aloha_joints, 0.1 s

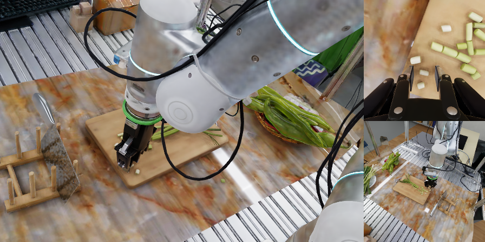R joints 19 -17 8 138 -5 64 5, 427 102 34, 0 0 -100, 44 -90 0, 32. Camera -18 467 793, 48 -53 -70, -54 -81 24
[0.335, -0.293, 0.135, 2.404, -0.081, 1.125, 0.088, 0.33]

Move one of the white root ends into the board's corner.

[0.336, -0.297, 0.134, 2.406, -0.082, 1.130, 0.089, 0.33]
